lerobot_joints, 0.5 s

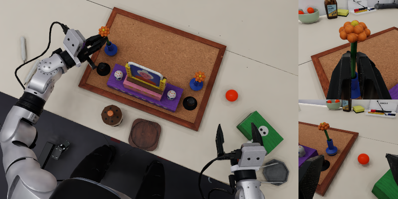R joints 12 -64 -11 -22 62 10 13, 309 -222 149, 89 40 -21, 41 -91 -1, 81. L joints -35 50 -20 28 -51 0 -31, 420 206 119, 85 -50 -16, -50 -86 1, 7. Camera 147 -46 849, 21 8 -97, 37 -93 0
{"right_j1.pos": 11.7, "right_j2.pos": -64.0, "right_j3.pos": -11.1, "right_j4.pos": -22.0, "right_j5.pos": 61.9, "right_j6.pos": 10.4, "right_j7.pos": 12.9, "right_grip.pos": 99, "left_j1.pos": -34.6, "left_j2.pos": 50.0, "left_j3.pos": -20.2, "left_j4.pos": 28.0, "left_j5.pos": -50.6, "left_j6.pos": 0.1, "left_j7.pos": -30.8, "left_grip.pos": 8}

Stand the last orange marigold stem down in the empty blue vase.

{"right_j1.pos": 11.7, "right_j2.pos": -64.0, "right_j3.pos": -11.1, "right_j4.pos": -22.0, "right_j5.pos": 61.9, "right_j6.pos": 10.4, "right_j7.pos": 12.9, "right_grip.pos": 100, "left_j1.pos": -35.1, "left_j2.pos": 46.1, "left_j3.pos": -21.3, "left_j4.pos": 35.3, "left_j5.pos": -47.6, "left_j6.pos": -5.4, "left_j7.pos": -33.5, "left_grip.pos": 4}
